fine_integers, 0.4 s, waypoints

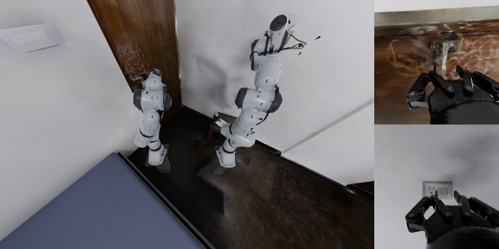R 594 -624 885, 78 -52 -34, 55 83 0, 54. L 595 538 549, 57 82 0, 2 -1 100, 65. Camera -457 5 1114, 62 4 -79, 4 -100 -2
59382,-62437,88469,5625,18582,-3930,5395,59515,53813,54901,6108,18769,18871,6550

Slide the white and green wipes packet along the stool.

58135,-61006,88966,5616,18574,-3932,8780,59509,53818,54894,6098,18767,18876,6610
